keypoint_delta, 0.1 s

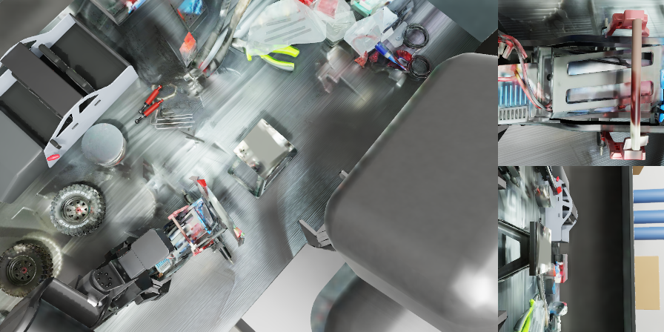R 113 797 112, -75 0 66, 66 0 75, 106. L -179 871 -14, 28 94 21, 60 1 -80, 76. Camera 898, 0 98 19, 100 0 0

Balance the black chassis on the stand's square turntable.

R500500500503500504497500497 L500501499475499532525500467
